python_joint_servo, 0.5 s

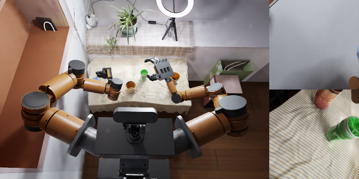R joints 142 -68 -13 72 -60 -81 -28, 505 -109 190, 13 57 -81, -99 16 -5, 99, tips -93 -62 158, -139 -166 150, -115 -188 147, -37 -90 43, -19 -109 34. L joints -153 -94 0 62 -7 -94 161, 447 318 94, -19 96 -21, 97 22 12, 102, tips -94 62 158, -141 170 149, -116 190 146, -37 90 41, -19 109 33. Camera -221 3 1391, 42 0 -91, 1 -100 1
right.servo_j([2.471, -1.182, -0.231, 1.256, -1.051, -1.412, -0.496])
right.gripper.move(0.099)
right.move_thumb(-0.093, -0.062, 0.158)
right.move_index(-0.139, -0.166, 0.150)
right.move_middle(-0.115, -0.188, 0.147)
right.move_ring(-0.037, -0.090, 0.043)
right.move_little(-0.019, -0.109, 0.034)
left.servo_j([-2.675, -1.637, 0.001, 1.082, -0.122, -1.647, 2.814])
left.gripper.move(0.102)
left.move_thumb(-0.094, 0.062, 0.158)
left.move_index(-0.141, 0.170, 0.149)
left.move_middle(-0.116, 0.190, 0.146)
left.move_ring(-0.037, 0.090, 0.041)
left.move_little(-0.019, 0.109, 0.033)

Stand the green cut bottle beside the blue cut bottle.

right.servo_j([2.454, -1.171, -0.213, 1.300, -1.042, -1.449, -0.545])
right.move_thumb(-0.093, -0.063, 0.158)
right.move_index(-0.140, -0.167, 0.149)
right.move_middle(-0.116, -0.188, 0.147)
left.servo_j([-2.697, -1.672, 0.014, 1.033, -0.151, -1.634, 2.814])
left.gripper.move(0.101)
left.move_little(-0.019, 0.109, 0.034)
